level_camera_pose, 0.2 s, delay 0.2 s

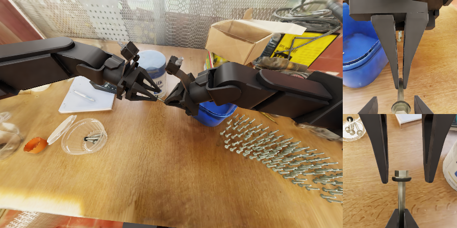R -7 264 205, -76 63 18, 23 1 97, 5. L -47 245 220, 87 44 -20, -22 0 -98, 32. Base. Camera 410, 1 85 52, 100 -1 0
R498566301424563518523501597005 L488561305587544480478500402032 B500500500

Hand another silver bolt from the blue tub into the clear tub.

R498566302424562518523501597000 L490562304587544480478500403034
